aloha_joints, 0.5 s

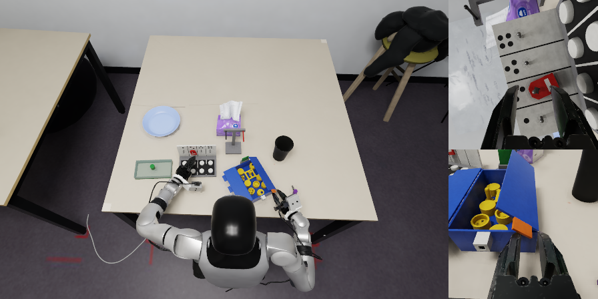R joints 18 -28 -11 -21 26 8 33, 247 -186 56, 86 43 -28, 45 -89 0, 18. L joints -37 67 -52 12 35 -3 20, 384 172 68, 89 -44 -14, -3 26 -97, 34. Camera -117 40 1077, 48 0 -87, 2 -100 1
[-0.637, 1.167, -0.912, 0.205, 0.613, -0.049, 0.343, 0.42, 0.307, -0.493, -0.184, -0.370, 0.450, 0.141, 0.579, 0.22]

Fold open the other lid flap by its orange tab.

[-0.631, 1.175, -0.904, 0.193, 0.613, -0.042, 0.340, 0.41, 0.254, -0.571, -0.275, -0.324, 0.538, 0.190, 0.636, 0.21]
